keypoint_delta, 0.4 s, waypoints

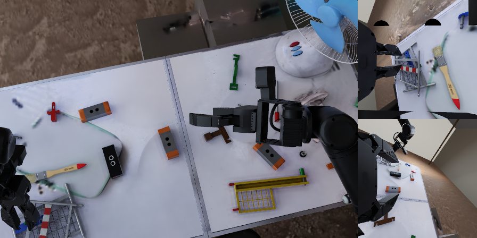R 46 907 333, -81 53 26, 59 70 40, 107. L -419 1049 71, -4 87 -49, 100 1 -7, 32. Camera 1112, 0 94 34, 100 0 0

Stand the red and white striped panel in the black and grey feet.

R500500500503503502498497499 L499503497494498499503498498
